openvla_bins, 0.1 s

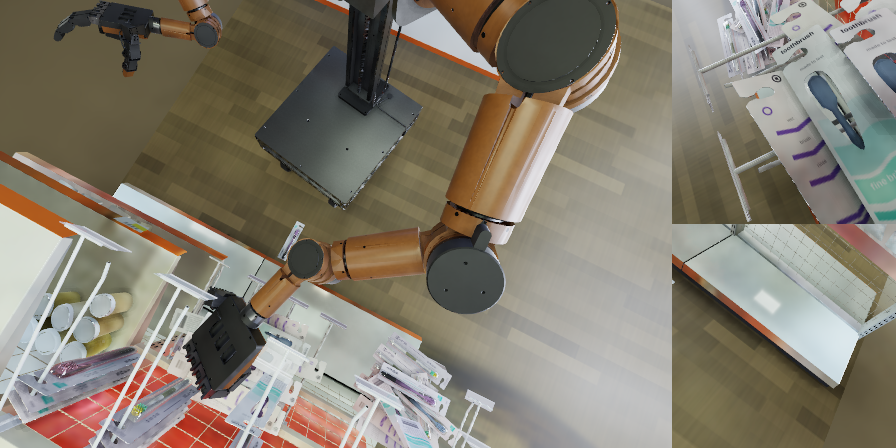R -716 -523 996, -32 75 58, 87 48 -14, 150, tips -94 -46 167, -185 -207 114, -161 -231 111, -37 -90 44, -19 -109 35. L -229 273 721, 19 26 95, -22 95 -22, 45, tips -93 74 149, -110 132 149, -75 137 148, -37 90 43, -18 109 35. Base. Head 24 29. Camera 1605, 0 -18 -98

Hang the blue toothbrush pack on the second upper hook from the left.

128 128 128 128 128 128 255 128 128 128 128 128 128 128 128 128 128 128 128 128 128 128 129 126 124 128 128 128 75 128 128 128 128 128 128 128 128 128 128 128 128 128 128 128 128 128 128 128 128
